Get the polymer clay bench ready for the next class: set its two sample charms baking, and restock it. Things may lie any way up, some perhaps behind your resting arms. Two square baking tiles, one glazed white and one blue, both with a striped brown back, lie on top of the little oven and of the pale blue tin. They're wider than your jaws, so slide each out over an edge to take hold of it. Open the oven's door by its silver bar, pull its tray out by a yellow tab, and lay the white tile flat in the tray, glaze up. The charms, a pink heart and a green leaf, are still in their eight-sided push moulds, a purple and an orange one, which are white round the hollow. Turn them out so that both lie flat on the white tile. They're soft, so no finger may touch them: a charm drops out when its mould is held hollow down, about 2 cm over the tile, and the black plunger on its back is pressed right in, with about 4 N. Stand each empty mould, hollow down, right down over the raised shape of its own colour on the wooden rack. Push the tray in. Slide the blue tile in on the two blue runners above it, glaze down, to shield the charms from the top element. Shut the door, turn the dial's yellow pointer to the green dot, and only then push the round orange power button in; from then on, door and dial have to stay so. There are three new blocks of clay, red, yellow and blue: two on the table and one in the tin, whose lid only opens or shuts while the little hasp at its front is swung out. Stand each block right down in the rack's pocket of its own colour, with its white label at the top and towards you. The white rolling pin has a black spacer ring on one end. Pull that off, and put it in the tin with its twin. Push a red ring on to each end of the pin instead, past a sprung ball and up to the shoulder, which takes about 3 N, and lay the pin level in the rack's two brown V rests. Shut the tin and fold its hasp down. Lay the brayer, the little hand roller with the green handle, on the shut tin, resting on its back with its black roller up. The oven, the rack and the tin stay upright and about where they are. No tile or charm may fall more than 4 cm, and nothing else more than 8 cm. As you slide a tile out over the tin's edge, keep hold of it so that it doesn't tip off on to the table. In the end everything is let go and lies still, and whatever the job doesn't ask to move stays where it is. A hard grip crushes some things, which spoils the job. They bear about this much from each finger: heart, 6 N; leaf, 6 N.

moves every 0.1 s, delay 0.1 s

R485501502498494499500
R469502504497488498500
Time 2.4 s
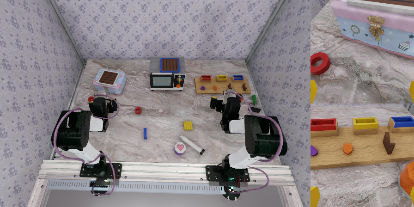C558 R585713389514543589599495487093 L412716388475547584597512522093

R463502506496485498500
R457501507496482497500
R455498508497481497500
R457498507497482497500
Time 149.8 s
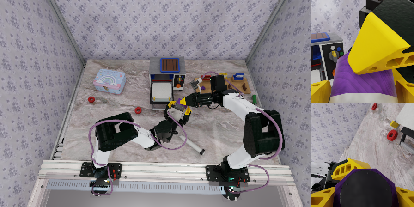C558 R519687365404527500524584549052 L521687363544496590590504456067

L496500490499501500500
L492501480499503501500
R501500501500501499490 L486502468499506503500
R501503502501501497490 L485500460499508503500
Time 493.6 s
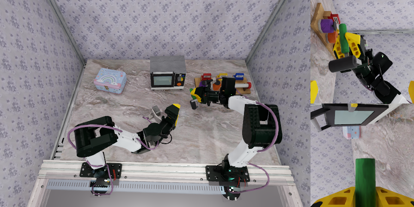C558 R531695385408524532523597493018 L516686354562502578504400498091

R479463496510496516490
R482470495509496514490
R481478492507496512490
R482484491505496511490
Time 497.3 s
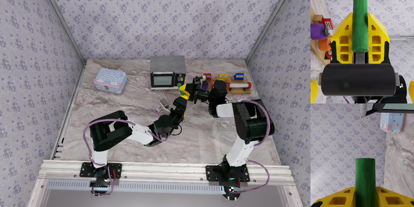C558 R518684383404499528500600504018 L525685365557498582500400497091

L496503507
L496503507
L496503507
L496503507
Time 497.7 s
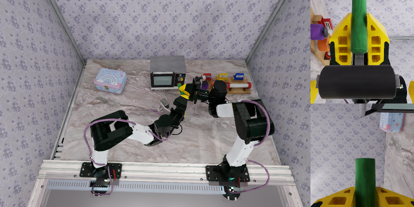C558 R518684383404499528500600503018 L525685366557498582500400497091

L497503506
L498502503
L499502501
hold
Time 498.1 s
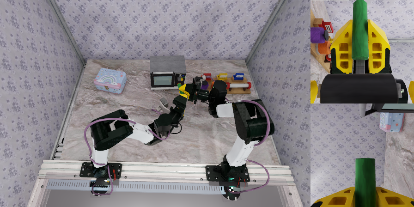C558 R518684383404499528500600503018 L525685367556498583501400497091

L500501500500500501481
L500501501500500501481
L500501500500500501469
L500501500500500500479
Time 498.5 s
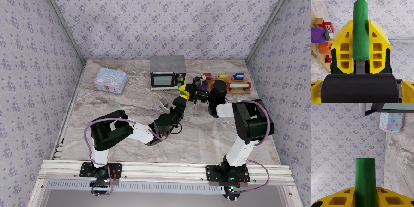C558 R518684383404500528500600503018 L524686367556499583502400497063

L500499500500500500489
L500499500500500500489
L500499500500500500489
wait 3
R500499500500500500514
R500499500500500500506
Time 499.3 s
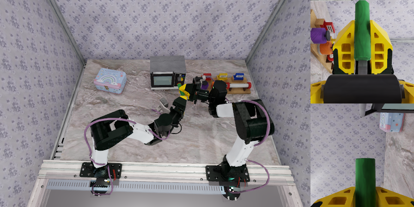C558 R518684383404500528501600503020 L524686367556499583502400497063

R500499500500500500521
R500499500500501500514 L500497500
R510499498500503500509 L502499499501501501490
R521500496499506500500 L503502498502502504490
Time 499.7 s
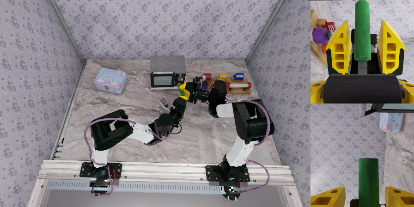C558 R519685382404500529501600502040 L524687367556500583503400498063

R529498492499508500500 L488502501502501509490
R534495493501510500500 L472502504502499513490
R534494492501510500500 L459501505503498516490
R522496495501507500500 L452499501503497516490
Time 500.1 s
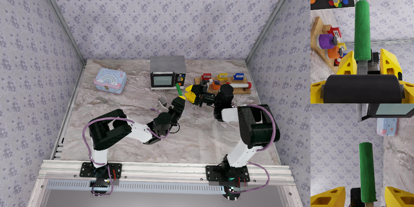C558 R528685380407501538501600501040 L518688370553505585513401497063

R511497497501503500500 L454499497503498515490
R502497499 L455504495502499516490
R501498499 L469505494501500512490
L469508496500500514490
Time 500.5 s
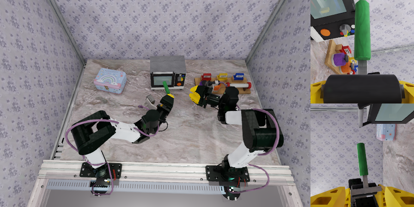C558 R531685380409500541501600501040 L503687371547510588528404496063

L467511497500500516490
L461513498499499517490
L461513504499498519490
L464514508498498521490
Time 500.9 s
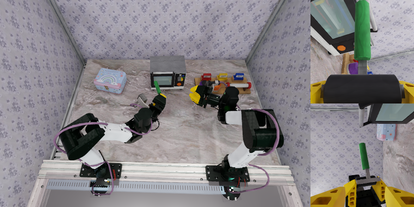C558 R531684380409500541501600502040 L492689373542516589540408497063

L467516515498498524490
L469517519497498526490
L474515524496498526490
L479508530496499526490
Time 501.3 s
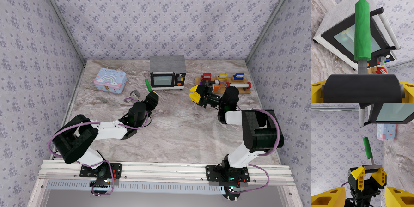C558 R531684379409500541501600502040 L480693382529528591563422504063

L490502522498501518490
L488508521495501519490
L483515521493501521490
L483513520493501518490
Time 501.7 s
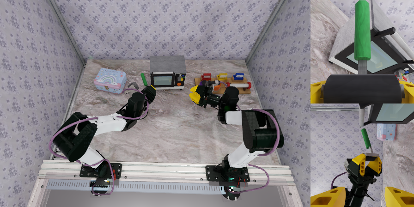C558 R531684379409500541501600502040 L476693390523535591574433507063

L479511522493500518490
L478512521492501519490
L480510519492501517490
L475511519491501517490
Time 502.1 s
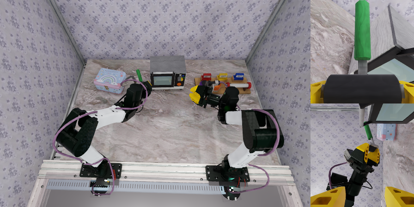C558 R531684379409500541501600502040 L466694399512544589585449514063

L473511518490502518490
L474511517490502516490
L471511516489502516490
L470512514488503516490
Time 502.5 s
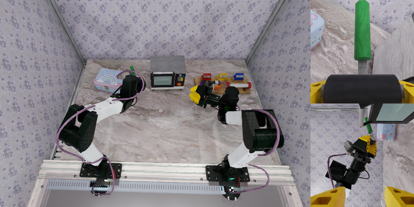C558 R531684379409500541501600502040 L458695406504551586591462518063

L470512513488503515490
L467511511487503515490
L466511510486503514490
L465511509486503514490
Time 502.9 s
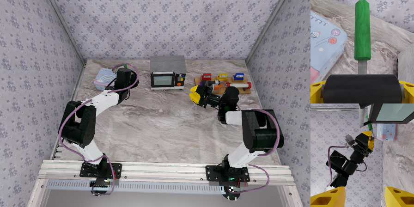C558 R531684379409500541501600502040 L444695413494561579595480522063

L463511506486504513490
L462512503485504512490
L462511502485504511490
L475509501488504508490
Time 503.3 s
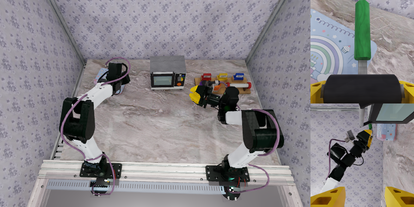C558 R531684379409500541501600502040 L432696416487568572597493524063

L480510499490504506490
L483511498491503505490
L481510499492502504490
L482508501493501503490
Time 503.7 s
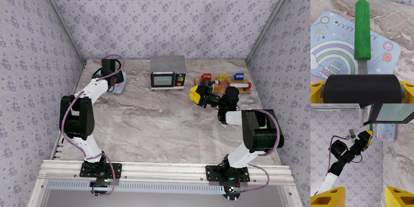C558 R531684379409500541501600502040 L424697416483573567597501523063

L486506501494502502490
L493505501496502501490
L497508500
L499511501499500500490
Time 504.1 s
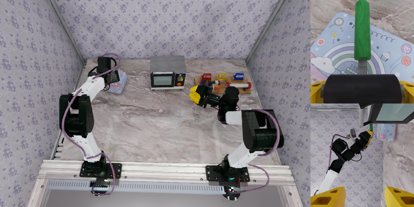C558 R531684379409500541501600502040 L420698417481574564597505523063

L500513501500499499490
L499515502500498499490
L498516503501497498490
L498515503502497499490
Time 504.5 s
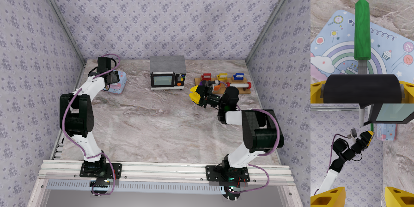C558 R531684379409500541501600502040 L420699417481575563597505523063

L498513502502497499490
L499510501502498499490
L499508502502498499490
L499509501502498499490
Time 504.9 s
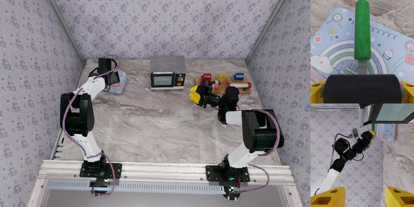C558 R531684379409500541501600502040 L420700417481575563597505523063

L498509501502498499490
L499507501
L499503502
L499500502
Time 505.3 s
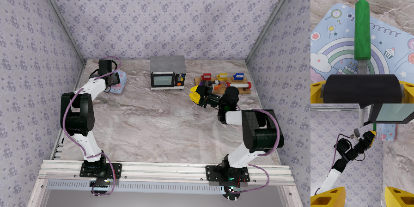C558 R531684379409500541501600502040 L420703418481574564597503525063

hold
hold
hold
hold
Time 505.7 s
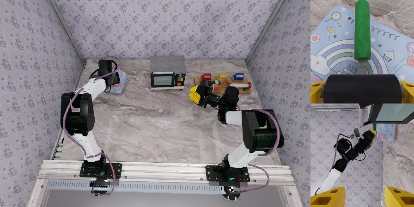C558 R531684379409500541501600502040 L419703417481574564597503525063

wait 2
L500503495495500499490
L500507491491500498490
L499507495493500498490
L500506500497500499490
L501501504
L503500504
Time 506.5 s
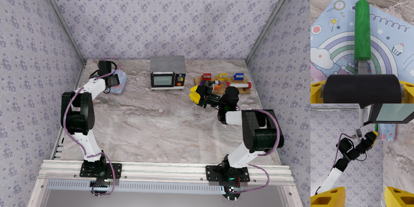C558 R531684379409500541501600502040 L418706416480577561596504526063

L503501503500501499490
L503503501
L503505500499501499490
L503504500
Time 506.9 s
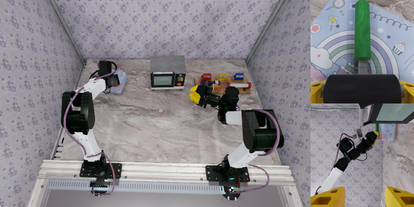C558 R531684379409500541501600502040 L418706416480577561596504526063

L503504500
L503504500
L503503500
L503504500
L503503500
L503503499
L503503499
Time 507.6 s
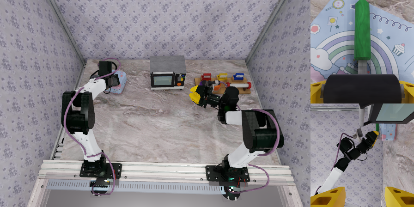C558 R531684379409500541501600502040 L418707417480577561596504526063

L502503499
L502503499
L502503499
L502503499
L502503499
L501502498
L501502498
L501502498
L501502498
L501502498
L501502498
L501502498498500500514
L501502498
L501499499500500500516
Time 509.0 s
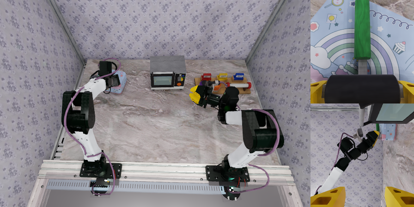C558 R531684379409500541501600502040 L418709416480579558596504526077

L500492502503500500506
L502483496505501500500
L505474489506502500500
L508457480510502500500
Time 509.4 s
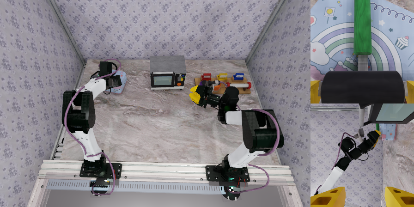C558 R531684379409500541501600502040 L419708414481579559597504526081

L508441474514502500500
L507448482514502501500
L505464492510501501500
L503486497505501501500
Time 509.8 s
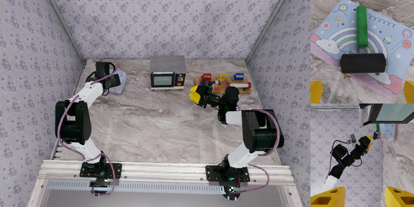C558 R531684379409500541501600502040 L420695409483573566597500524081

L501495498503500501500
L501495498503500501500
L501495498503500501500
L501493500504500501500
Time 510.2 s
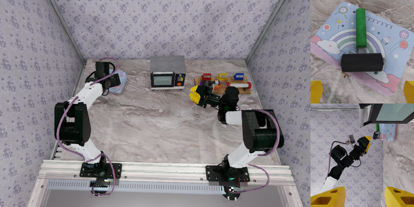C558 R531684379409500541501600502040 L421697408483574565597501524081

L500489502505500501500
L499487503505500501500
L499487504505500501500
L499491504504499501500
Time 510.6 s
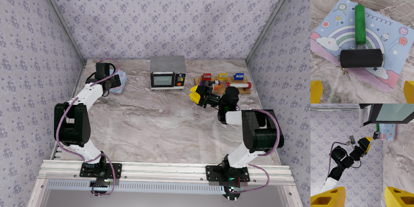C558 R531684379409500541501600502040 L421695408484572567597500524081

L499496503
L499499502
hold
hold
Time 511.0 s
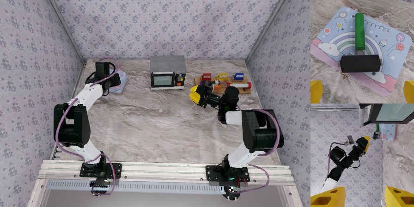C558 R531684379409500541501600502040 L421694409483571568597500524081

hold
hold
hold
hold
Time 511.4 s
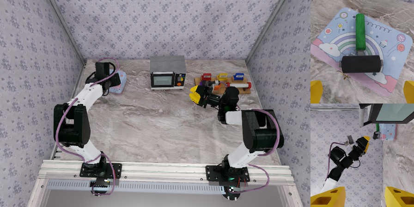C558 R531684379409500541501600502040 L421694409482571568597501524081

hold
hold
hold
hold
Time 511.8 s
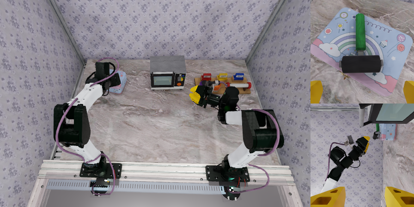C558 R531684379409500541501600502040 L421694409482571568597501524081

hold
hold
hold
hold
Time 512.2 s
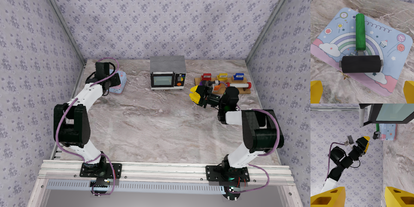C558 R531684379409500541501600502040 L421694409482571568597501524081

done
